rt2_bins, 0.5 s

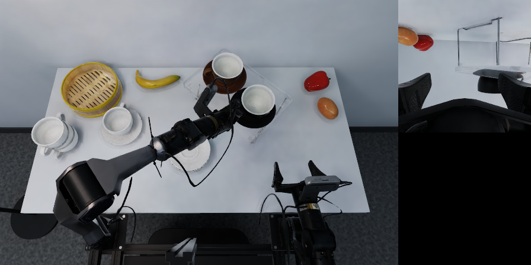R 180 -291 144, 95 2 -31, -4 100 -4, 100. L 329 -117 197, 52 -65 -56, -35 43 -83, 11. Camera -6 -1 881, 37 0 -93, 0 -100 0

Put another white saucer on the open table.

0 128 128 128 128 128 128 0 115 145 154 129 127 127 230
